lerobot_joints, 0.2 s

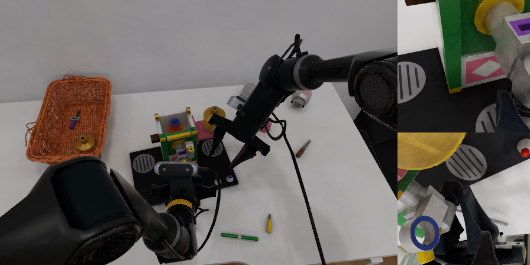R joints 14 128 -84 37 61 17, 348 -99 141, -25 49 -84, -48 -81 -33, 47. L joints -60 145 -63 -60 -58 12, 353 -9 76, 88 -9 -47, -11 -99 -2, 27. Camera 8 -5 695, 60 -7 -80, -11 -99 0
{"right_j1.pos": 14.3, "right_j2.pos": 128.5, "right_j3.pos": -83.8, "right_j4.pos": 36.7, "right_j5.pos": 60.7, "right_j6.pos": 17.0, "right_grip.pos": 47, "left_j1.pos": -60.5, "left_j2.pos": 144.6, "left_j3.pos": -63.2, "left_j4.pos": -60.3, "left_j5.pos": -58.4, "left_j6.pos": 11.8, "left_grip.pos": 27}

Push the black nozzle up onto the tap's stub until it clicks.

{"right_j1.pos": 14.3, "right_j2.pos": 128.5, "right_j3.pos": -83.8, "right_j4.pos": 36.7, "right_j5.pos": 60.7, "right_j6.pos": 17.0, "right_grip.pos": 46, "left_j1.pos": -60.0, "left_j2.pos": 143.8, "left_j3.pos": -62.4, "left_j4.pos": -59.1, "left_j5.pos": -58.2, "left_j6.pos": 11.4, "left_grip.pos": 0}
